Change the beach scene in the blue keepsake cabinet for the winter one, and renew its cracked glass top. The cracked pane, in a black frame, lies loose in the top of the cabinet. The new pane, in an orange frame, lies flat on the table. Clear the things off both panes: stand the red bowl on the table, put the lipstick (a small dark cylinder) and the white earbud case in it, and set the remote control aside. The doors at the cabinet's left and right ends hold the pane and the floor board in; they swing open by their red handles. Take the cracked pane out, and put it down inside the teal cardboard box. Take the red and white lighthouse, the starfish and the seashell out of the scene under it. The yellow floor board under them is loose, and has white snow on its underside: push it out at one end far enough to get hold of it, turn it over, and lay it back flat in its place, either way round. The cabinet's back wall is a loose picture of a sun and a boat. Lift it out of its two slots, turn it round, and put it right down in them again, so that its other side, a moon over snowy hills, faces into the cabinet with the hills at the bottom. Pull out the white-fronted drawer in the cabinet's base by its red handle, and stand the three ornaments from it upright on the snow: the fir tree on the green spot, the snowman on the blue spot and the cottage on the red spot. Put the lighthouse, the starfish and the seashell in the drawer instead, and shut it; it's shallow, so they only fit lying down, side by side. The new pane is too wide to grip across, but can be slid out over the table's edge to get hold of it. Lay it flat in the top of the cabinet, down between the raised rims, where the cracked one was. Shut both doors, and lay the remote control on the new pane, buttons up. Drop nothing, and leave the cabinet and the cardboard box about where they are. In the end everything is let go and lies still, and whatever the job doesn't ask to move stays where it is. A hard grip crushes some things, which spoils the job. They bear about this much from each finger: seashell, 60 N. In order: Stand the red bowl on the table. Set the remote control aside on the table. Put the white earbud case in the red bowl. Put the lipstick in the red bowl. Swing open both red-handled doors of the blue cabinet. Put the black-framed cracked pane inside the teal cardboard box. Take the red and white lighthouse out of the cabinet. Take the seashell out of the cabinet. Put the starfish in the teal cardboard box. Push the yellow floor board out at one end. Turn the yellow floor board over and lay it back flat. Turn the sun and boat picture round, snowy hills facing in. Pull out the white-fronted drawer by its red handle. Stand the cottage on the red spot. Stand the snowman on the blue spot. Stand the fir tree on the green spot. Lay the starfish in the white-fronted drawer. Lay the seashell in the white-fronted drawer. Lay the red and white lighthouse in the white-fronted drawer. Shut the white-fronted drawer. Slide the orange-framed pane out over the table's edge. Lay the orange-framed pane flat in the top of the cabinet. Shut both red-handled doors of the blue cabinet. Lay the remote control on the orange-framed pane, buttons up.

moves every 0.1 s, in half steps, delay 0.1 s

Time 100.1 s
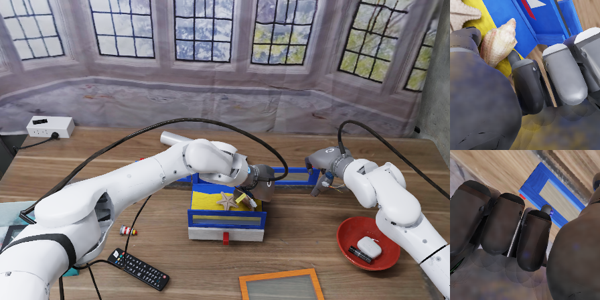C544 R568692419509598517498517401055e614648295 L522706418467575556592514536039e446624334

L500502500500500500489
L499502499500500500489
L501502499500500500489
L500502500500500500489
L499502501500500500491
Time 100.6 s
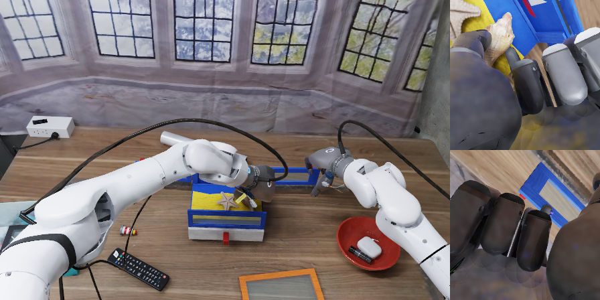C544 R568692419509598517498517401055e614648295 L522706418467576556592514536020e446624334

L500502500500500500492
L500502500500500500495
L500502500500500500495
L499502499500500500505
hold
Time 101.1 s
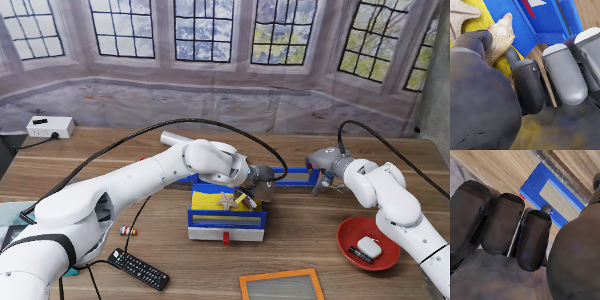C544 R568692419509598517498517401055e614648295 L522706418467576557592513536019e445623334

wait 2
L500478500
L500454500
L477434504500494500500
L455424510501488499500
L436456512500484500500
L430486509500482500500
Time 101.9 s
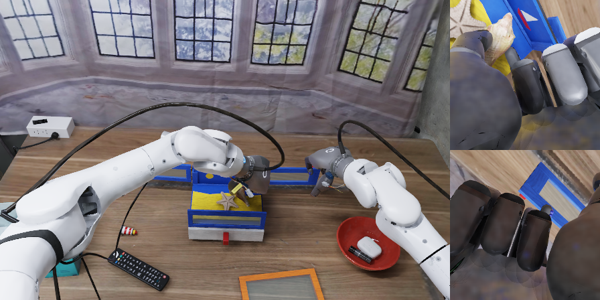C544 R568692419509598517498517401055e614648295 L516697417463576553590515541019e440621334

L427504506499480501500
L453504501500486500500
L453502504500486500500
L442504504499482499500
L424508508500478500500
